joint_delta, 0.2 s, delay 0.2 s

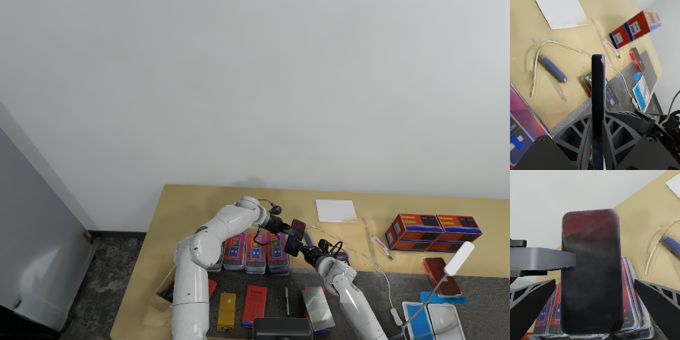R joints -89 -53 78 -120 98 31 -41, 480 -129 222, 75 42 -51, -2 -76 -65, 89. L joints -11 -83 48 -54 -146 39 -32, 531 -100 232, 0 -77 -64, -45 -57 69, 12. Camera -74 69 1292, 68 0 -74, 3 -100 2

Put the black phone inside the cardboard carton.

R347608672500567391518501 L500500500500500500500488
